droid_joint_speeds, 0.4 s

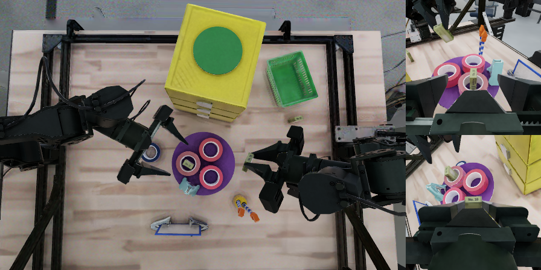R joints 12 68 49 -25 17 -132, -17 -116 193, 15 74 -66, 76 -51 -40, 25. L joints 15 84 41 12 42 -159, -10 61 179, -48 -80 -36, -86 51 1, 78. Camera 1 3 699, 8 -2 -100, 0 -100 2

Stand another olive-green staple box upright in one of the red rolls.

[0.10, 0.67, 0.21, 0.59, 0.69, -0.63, 0.85, 0.00, 0.00, 0.00, 0.00, 0.00, 0.00, 0.00]
